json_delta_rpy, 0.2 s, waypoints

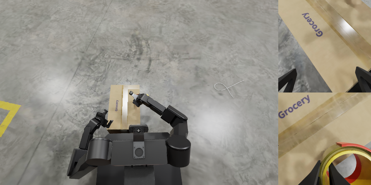R 459 23 268, 25 38 -89, 82 -57 -2, 13. L 318 255 263, 51 -39 -77, -59 -81 1, 99. Camera -89 4 1489, 46 -1 -89, -2 -100 0

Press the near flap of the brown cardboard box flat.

{"right": {"position": {"x": -1.8, "y": 31.6, "z": 5.4}, "rotation": {"roll": 0.1, "pitch": -0.6, "yaw": 2.8}, "grip": 0.00}, "left": {"position": {"x": 1.0, "y": 13.2, "z": 4.2}, "rotation": {"roll": 0.3, "pitch": -0.3, "yaw": 0.4}}}
